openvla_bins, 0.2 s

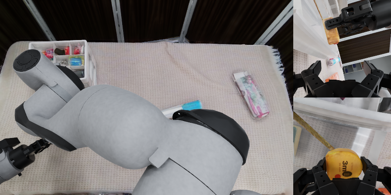R -295 34 785, -2 38 92, 95 -27 13, 65. L -329 140 735, 82 -53 22, 17 -15 -97, 85. Camera 869, 3 -36 -93

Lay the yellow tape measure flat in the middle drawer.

126 132 135 129 127 129 74 128 128 128 128 128 128 255
